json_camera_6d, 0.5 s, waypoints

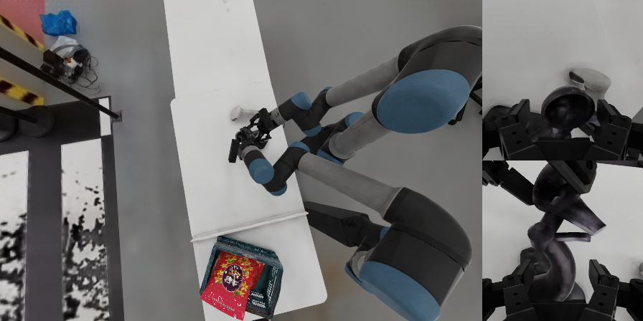R 50 -131 842, -68 37 63, -38 -92 12, 58. L -2 -105 781, -25 -51 82, 20 -86 -47, 70. Camera 907, 0 -15 -99
{"right": {"position": [0.050, -0.131, 0.842], "rotation": [-0.625, 0.156, -0.765, -0.381, -0.916, 0.124], "gripper": 0.058}, "left": {"position": [-0.002, -0.105, 0.781], "rotation": [-0.948, -0.049, -0.316, 0.201, -0.860, -0.469], "gripper": 0.070}}

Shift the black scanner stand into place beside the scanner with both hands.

{"right": {"position": [0.108, -0.165, 0.777], "rotation": [-0.727, 0.214, -0.652, -0.380, -0.917, 0.123], "gripper": 0.085}, "left": {"position": [0.018, -0.062, 0.711], "rotation": [-0.947, -0.042, -0.317, 0.195, -0.862, -0.468], "gripper": 0.080}}
